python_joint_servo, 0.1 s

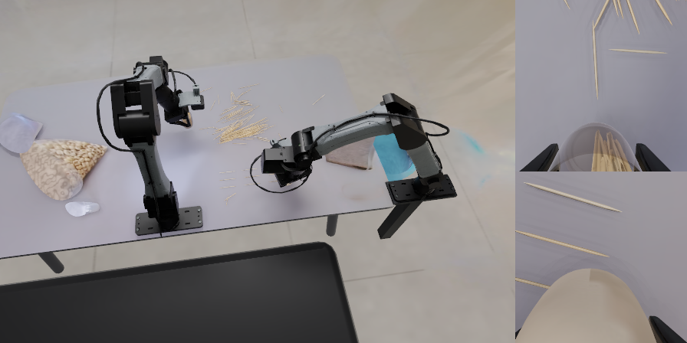R joints 85 124 96 -57 19 68, 87 24 45, 32 5 -94, 29 -96 4, 51. L joints -3 104 73 -55 21 86, 337 323 69, 4 -36 -93, -100 -2 -4, 38. Camera -468 199 1037, 50 -7 -86, -14 -99 0
right.servo_j([1.491, 2.159, 1.669, -1.000, 0.327, 1.181])
right.gripper.move(0.051)
left.servo_j([-0.046, 1.820, 1.274, -0.961, 0.370, 1.501])
left.gripper.move(0.038)

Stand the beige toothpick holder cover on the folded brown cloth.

right.servo_j([1.405, 1.890, 1.354, -0.878, 0.304, 1.018])
right.gripper.move(0.040)
left.servo_j([-0.266, 1.686, 1.110, -0.779, 0.315, 0.891])
left.gripper.move(0.028)
